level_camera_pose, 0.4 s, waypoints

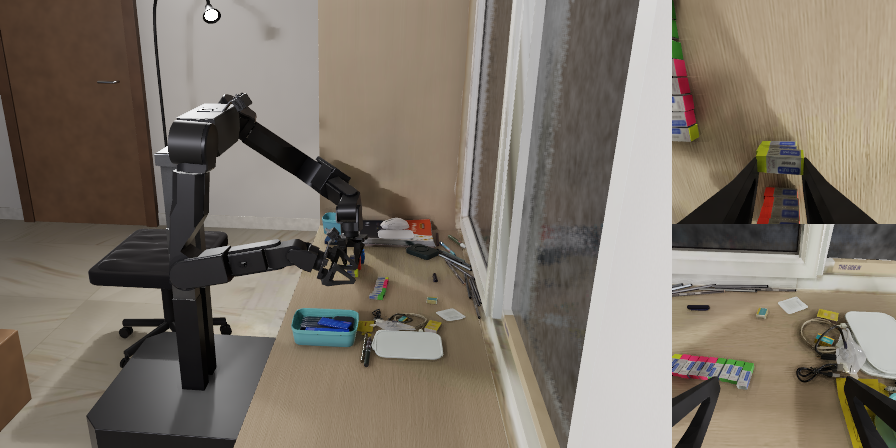R 45 708 1538, 94 34 -10, -9 -3 -100, 99. L 48 771 1743, 5 98 -20, -96 10 25, 33. Camera 813, 0 34 94, 100 0 0
R511677635594534490491497400099 L512693686505598480404510525033

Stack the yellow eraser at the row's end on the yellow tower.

L513692687506598480404510525023
